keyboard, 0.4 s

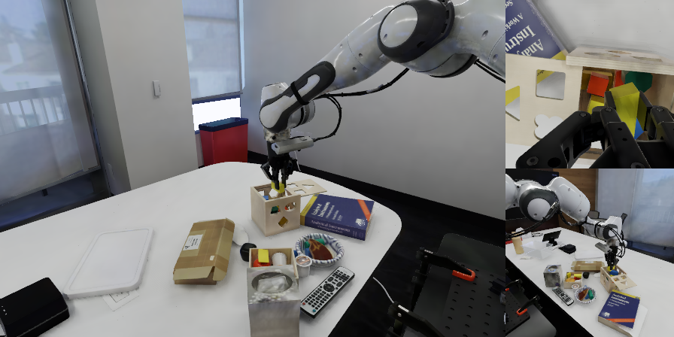R 85 441 945, 6 100 -4, -89 4 -45, 25. Camera 616, -1 37 93, 100 3 0

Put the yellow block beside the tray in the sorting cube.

> f11 s3 q1 x25
